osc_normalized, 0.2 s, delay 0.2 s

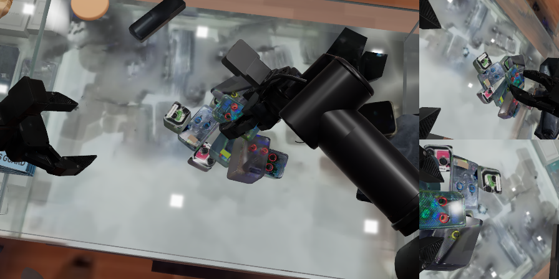R 562 12 55, 16 41 -90, 87 -48 -6, 77. L 453 272 147, 33 -58 -74, -87 -50 0, 103. Camera 165 13 1061, 32 4 -95, 13 -99 0

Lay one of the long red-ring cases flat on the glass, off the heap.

[0.000, -0.002, -0.002, 0.000, 0.000, 0.000, -0.13, 0.000, 0.000, 0.000, 0.000, 0.000, 0.000, -1.00]
